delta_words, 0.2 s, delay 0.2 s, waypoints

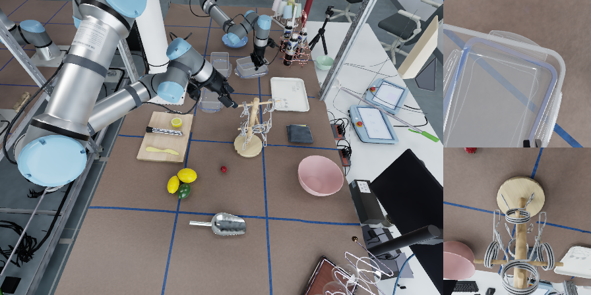R 59 650 695, 64 76 9, -14 0 99, 87. L 243 942 1306, 0 100 0, 61 0 -79, 8. Camera 1002, 1 82 57, 100 -1 0

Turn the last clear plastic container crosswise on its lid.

R right 0 tipaway 0 close 1 L right 18 up 2 away 15 ccw 34 close 1
